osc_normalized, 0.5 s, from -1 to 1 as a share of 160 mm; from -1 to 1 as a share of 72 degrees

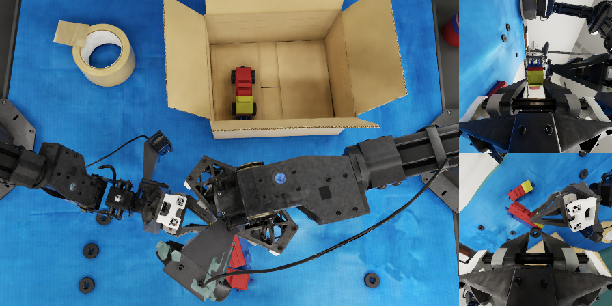R -115 -7 187, -2 7 -100, 59 81 5, 27. L -140 13 145, -23 -97 -8, 2 -8 100, 31. Camera -162 14 789, 21 -2 -98, 2 -100 2

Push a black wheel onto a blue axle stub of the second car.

[-0.002, -0.001, -0.002, 0.000, 0.000, 0.000, 0.42, 0.000, 0.000, 0.000, 0.000, 0.000, 0.000, 0.38]
